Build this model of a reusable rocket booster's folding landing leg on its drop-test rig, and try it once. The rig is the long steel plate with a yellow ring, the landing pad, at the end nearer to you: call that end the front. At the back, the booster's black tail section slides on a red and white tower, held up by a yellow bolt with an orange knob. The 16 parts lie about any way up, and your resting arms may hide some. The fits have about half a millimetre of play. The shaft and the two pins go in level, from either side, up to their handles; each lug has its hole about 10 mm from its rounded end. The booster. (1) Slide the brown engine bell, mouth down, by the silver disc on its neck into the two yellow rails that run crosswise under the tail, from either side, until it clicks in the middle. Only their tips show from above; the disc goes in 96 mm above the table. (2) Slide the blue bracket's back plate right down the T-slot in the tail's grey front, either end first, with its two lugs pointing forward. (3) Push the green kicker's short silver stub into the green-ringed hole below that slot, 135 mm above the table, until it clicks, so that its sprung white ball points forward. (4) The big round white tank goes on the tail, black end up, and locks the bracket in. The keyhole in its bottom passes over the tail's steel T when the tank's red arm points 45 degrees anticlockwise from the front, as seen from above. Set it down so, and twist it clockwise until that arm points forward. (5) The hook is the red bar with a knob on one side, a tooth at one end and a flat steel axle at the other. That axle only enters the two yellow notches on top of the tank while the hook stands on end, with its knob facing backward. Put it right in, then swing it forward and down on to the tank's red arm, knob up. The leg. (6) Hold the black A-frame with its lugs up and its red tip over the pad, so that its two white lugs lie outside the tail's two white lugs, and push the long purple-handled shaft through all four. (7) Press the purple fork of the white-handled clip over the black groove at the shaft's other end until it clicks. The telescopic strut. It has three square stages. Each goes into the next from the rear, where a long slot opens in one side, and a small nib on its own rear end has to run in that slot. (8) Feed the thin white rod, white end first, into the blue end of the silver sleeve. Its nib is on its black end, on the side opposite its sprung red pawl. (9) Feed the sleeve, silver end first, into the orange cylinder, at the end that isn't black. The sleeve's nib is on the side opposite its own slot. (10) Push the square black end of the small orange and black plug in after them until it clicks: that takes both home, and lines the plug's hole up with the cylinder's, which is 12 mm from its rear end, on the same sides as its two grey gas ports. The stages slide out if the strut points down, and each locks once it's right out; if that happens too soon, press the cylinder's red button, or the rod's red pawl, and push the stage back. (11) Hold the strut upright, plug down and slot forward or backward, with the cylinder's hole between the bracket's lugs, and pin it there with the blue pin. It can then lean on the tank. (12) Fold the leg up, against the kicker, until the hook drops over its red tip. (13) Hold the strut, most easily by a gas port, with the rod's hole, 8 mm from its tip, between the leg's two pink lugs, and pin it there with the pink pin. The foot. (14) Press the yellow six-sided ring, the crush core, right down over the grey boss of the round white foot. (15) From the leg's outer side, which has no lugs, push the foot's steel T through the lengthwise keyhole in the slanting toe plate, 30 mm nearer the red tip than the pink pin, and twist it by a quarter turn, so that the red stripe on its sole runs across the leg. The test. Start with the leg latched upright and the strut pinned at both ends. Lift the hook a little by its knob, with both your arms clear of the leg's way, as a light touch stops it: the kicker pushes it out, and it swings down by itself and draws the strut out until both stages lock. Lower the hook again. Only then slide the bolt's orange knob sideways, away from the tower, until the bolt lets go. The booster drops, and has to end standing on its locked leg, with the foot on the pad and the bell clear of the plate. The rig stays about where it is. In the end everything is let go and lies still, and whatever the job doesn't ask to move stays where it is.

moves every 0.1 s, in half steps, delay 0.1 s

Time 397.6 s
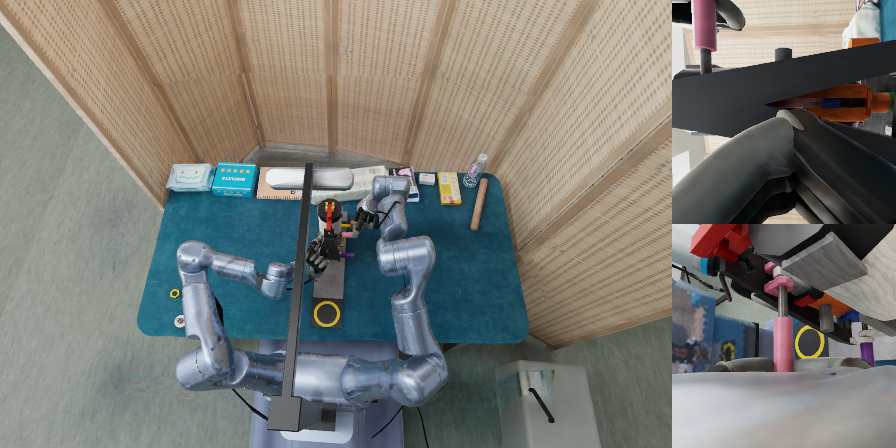C562 R513760377447562442503570572014e529669321 L486774379530494595500600506012e412709337

R492498499500498498490
R494498501
R494500501
R496500499
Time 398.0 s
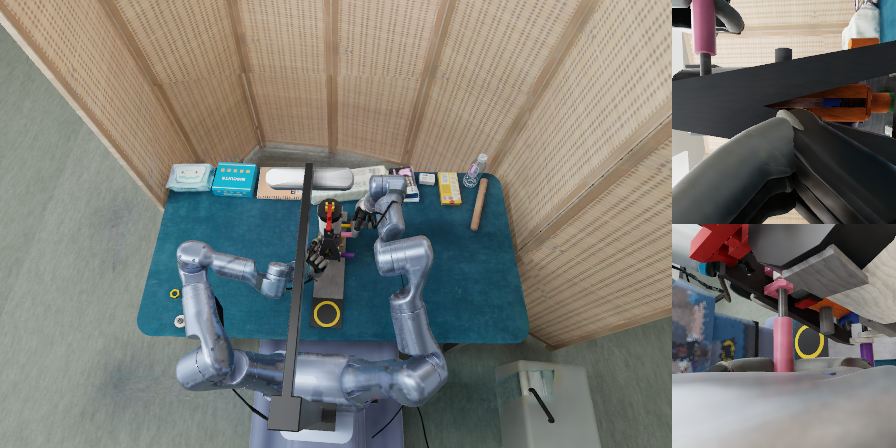C562 R512760377448563442504570572014e529669321 L486774379530494595500600506012e412709337

hold
hold
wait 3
R492500499
R486500500
